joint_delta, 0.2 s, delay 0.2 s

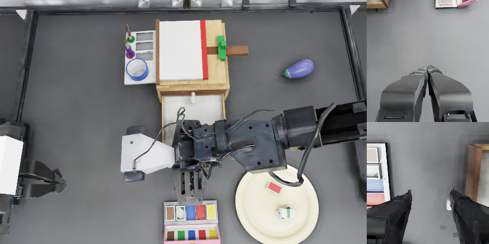R joints 3 24 2 0 54 2, -26 16 77, -1 19 -98, 100 1 -1, 39. L joints -26 -39 49 18 50 -33, -65 211 207, 0 -57 -82, -100 0 0, 0. Camera -116 8 679, 30 1 -95, -1 -100 -1

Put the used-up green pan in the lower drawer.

R575525465482505577499
